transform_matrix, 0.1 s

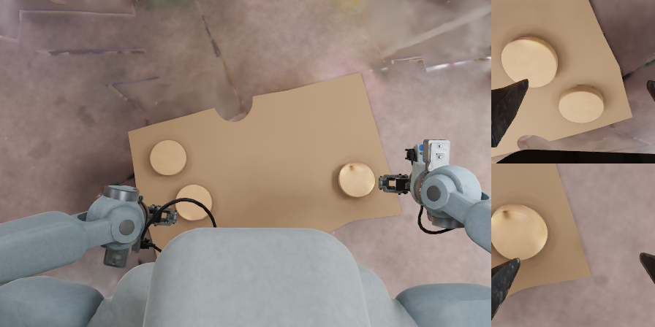R 283 -344 119, 21 0 -98, -2 -100 0, 100. L 224 216 117, 20 -4 -98, 19 98 0, 100. Camera 71 5 1438, 19 0 -98, 0 -100 0
right matrix: 0.977 -0.019 0.213 0.283 -0.019 -1.000 -0.004 -0.344 0.213 -0.001 -0.977 0.119; gripper: 0.100
left matrix: -0.960 0.194 0.200 0.224 0.190 0.981 -0.038 0.216 -0.203 0.002 -0.979 0.117; gripper: 0.100

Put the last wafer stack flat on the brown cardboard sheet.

right matrix: 0.977 -0.018 0.213 0.283 -0.018 -1.000 -0.002 -0.344 0.213 -0.002 -0.977 0.119; gripper: 0.101
left matrix: -0.960 0.194 0.202 0.225 0.190 0.981 -0.042 0.214 -0.207 -0.002 -0.978 0.119; gripper: 0.101
